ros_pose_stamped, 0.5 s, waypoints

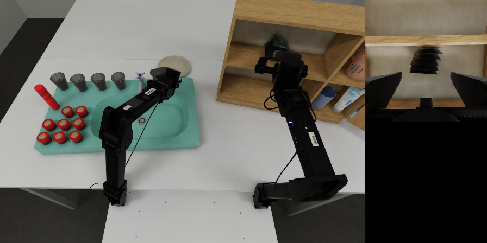R 420 -323 315, 95 -24 -20, 25 97 1, 87. L 513 141 102, 80 24 -55, -29 96 0, 69. Camera -193 29 837, 54 1 -84, 1 -100 0
right_pose: {position: {x: 0.4203, y: -0.3232, z: 0.3155}, orientation: {x: 0.100, y: 0.770, z: -0.073, w: 0.626}}
right_gripper: {position: 0.0868}
left_pose: {position: {x: 0.5133, y: 0.1411, z: 0.1017}, orientation: {x: -0.131, y: 0.871, z: 0.068, w: 0.468}}
left_gripper: {position: 0.0689}

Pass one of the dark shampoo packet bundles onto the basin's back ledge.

right_pose: {position: {x: 0.4281, y: -0.3250, z: 0.3149}, orientation: {x: 0.098, y: 0.771, z: -0.073, w: 0.625}}
right_gripper: {position: 0.0876}
left_pose: {position: {x: 0.5136, y: 0.1428, z: 0.1019}, orientation: {x: -0.131, y: 0.871, z: 0.071, w: 0.469}}
left_gripper: {position: 0.0839}
